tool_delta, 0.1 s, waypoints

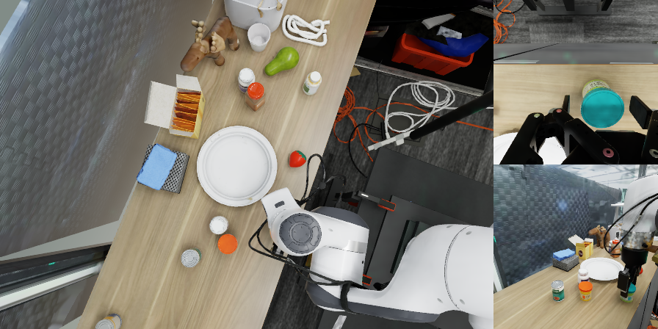R 87 999 -31, 0 100 0, -37 0 -93, 79. Camera 1040, -1 99 13, 100 1 0

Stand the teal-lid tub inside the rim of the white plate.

R499501502500500501499
